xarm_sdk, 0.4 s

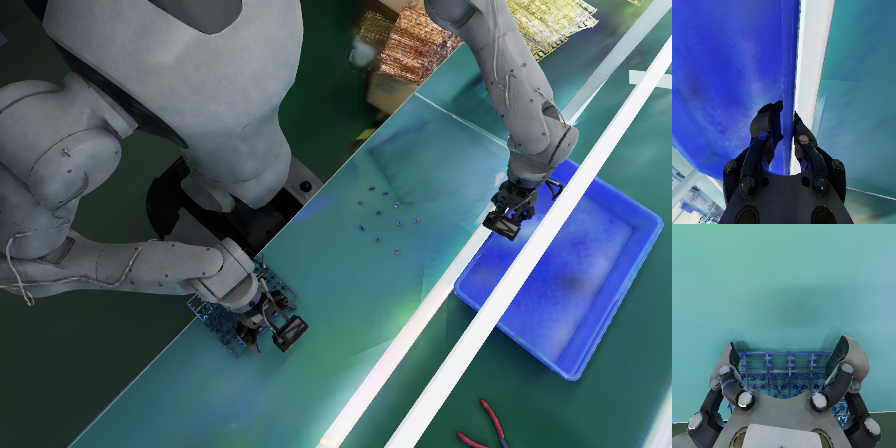R 285 -232 3, 42 -5 -90, -5 -100 3, 121. L 541 297 58, 25 -20 -95, -97 -2 -25, 6. Camera 456 -219 868, -25 29 -92, 76 65 0
right.set_servo_cartesian([284.6, -231.6, 2.9, 177.9, -25.2, -2.0])
right.set_gripper_position(850)
left.set_servo_cartesian([541.0, 297.0, 57.9, -165.2, -11.4, -92.1])
left.set_gripper_position(42)

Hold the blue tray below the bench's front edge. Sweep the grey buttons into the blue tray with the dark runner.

right.set_servo_cartesian([278.3, -234.2, 22.7, 177.7, -25.7, -0.9])
left.set_servo_cartesian([501.8, 335.9, 66.8, -164.8, -11.3, -97.7])
left.set_gripper_position(0)
